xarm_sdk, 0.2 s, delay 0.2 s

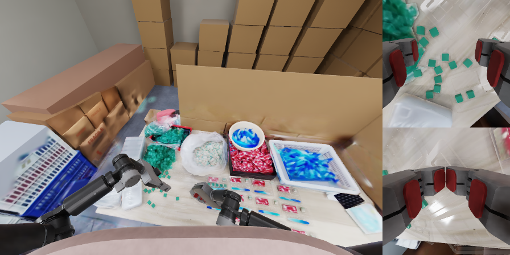R 344 -27 18, 28 34 -90, -57 -70 -44, 11. L 411 174 80, 18 -24 -95, -82 -57 -1, 106. Base. Camera 79 -1 943, 68 -1 -73, -1 -100 1
right.set_servo_cartesian([344.5, -26.8, 17.8, -154.0, 0.1, -39.1])
right.set_gripper_position(87)
left.set_servo_cartesian([410.5, 173.7, 79.7, -179.5, -17.3, -55.4])
left.set_gripper_position(850)
base.move(0.0, 0.0, 0.0)

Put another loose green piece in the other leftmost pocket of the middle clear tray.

right.set_servo_cartesian([341.9, -28.7, 16.0, -154.1, 0.3, -39.0])
right.set_gripper_position(85)
left.set_servo_cartesian([411.6, 174.0, 74.1, -179.5, -17.3, -55.3])
left.set_gripper_position(510)
